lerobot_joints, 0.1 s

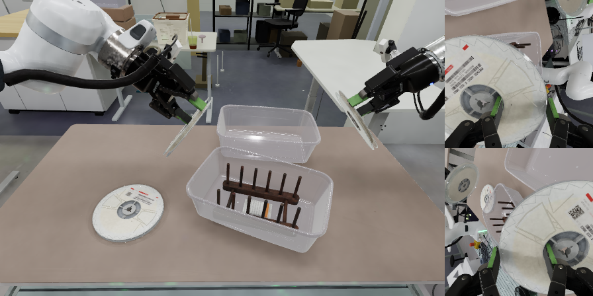R joints 7 -18 -21 -130 43 98 -45, 442 -333 256, 1 77 -64, 39 -59 -70, 62. L joints -28 -11 7 -126 -56 109 34, 403 54 259, -23 -77 -59, -37 -49 79, 62. Camera -83 6 544, 78 -3 -62, -2 -100 2
{"right_j1.pos": 7.2, "right_j2.pos": -17.8, "right_j3.pos": -20.5, "right_j4.pos": -129.9, "right_j5.pos": 43.5, "right_j6.pos": 97.6, "right_j7.pos": -44.7, "right_grip.pos": 71, "left_j1.pos": -27.9, "left_j2.pos": -11.3, "left_j3.pos": 7.2, "left_j4.pos": -126.2, "left_j5.pos": -56.2, "left_j6.pos": 108.5, "left_j7.pos": 33.7, "left_grip.pos": 71}

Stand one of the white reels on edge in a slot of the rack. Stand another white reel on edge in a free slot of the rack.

{"right_j1.pos": 8.2, "right_j2.pos": -25.4, "right_j3.pos": -19.3, "right_j4.pos": -141.2, "right_j5.pos": 54.7, "right_j6.pos": 100.7, "right_j7.pos": -39.6, "right_grip.pos": 25, "left_j1.pos": -31.2, "left_j2.pos": -9.3, "left_j3.pos": 6.9, "left_j4.pos": -129.4, "left_j5.pos": -72.4, "left_j6.pos": 108.3, "left_j7.pos": 37.1, "left_grip.pos": 26}
